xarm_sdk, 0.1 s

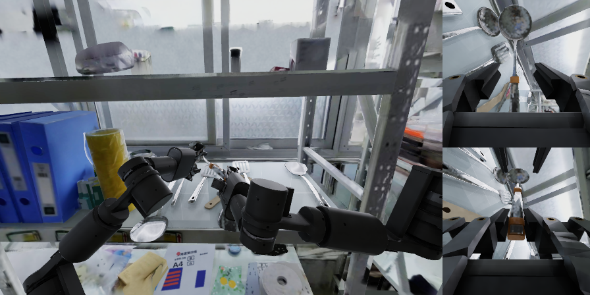R 686 7 99, 97 16 -18, 23 -37 90, 21. L 759 97 127, 90 -27 -34, 22 -39 90, 54. Base. Camera 106 1 403, 95 3 -32, 2 -100 -2
right.set_servo_cartesian([685.9, 7.3, 98.5, 101.5, -23.5, 94.9])
right.set_gripper_position(235)
left.set_servo_cartesian([759.3, 97.1, 127.2, 110.5, -16.9, 67.3])
left.set_gripper_position(596)
base.move(0.0, 0.0, 0.0)

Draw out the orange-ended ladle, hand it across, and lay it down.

right.set_servo_cartesian([685.9, 7.3, 98.5, 101.5, -23.6, 94.9])
right.set_gripper_position(0)
left.set_servo_cartesian([764.1, 95.1, 124.3, 110.5, -17.0, 67.2])
left.set_gripper_position(604)
base.move(0.1, 0.2, 0.0)
